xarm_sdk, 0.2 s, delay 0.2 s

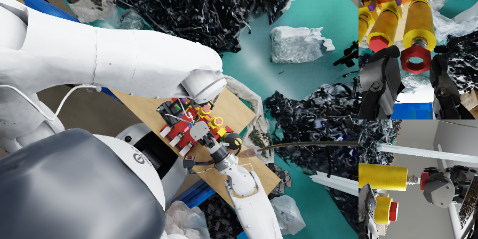R 306 -41 342, 12 99 1, -17 1 99, 99. L 372 24 370, 6 0 -100, 19 98 1, 32. Camera 241 -31 985, 6 6 -100, 69 -73 0
right.set_servo_cartesian([306.4, -41.3, 341.9, 89.2, 9.7, 173.1])
right.set_gripper_position(700)
left.set_servo_cartesian([372.1, 23.7, 370.0, 179.3, 3.2, 169.3])
left.set_gripper_position(224)

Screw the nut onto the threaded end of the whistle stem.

right.set_servo_cartesian([306.4, -41.4, 341.8, 89.2, 9.8, 173.2])
right.set_gripper_position(709)
left.set_servo_cartesian([376.0, 27.2, 359.1, 179.5, 2.6, 169.8])
left.set_gripper_position(0)
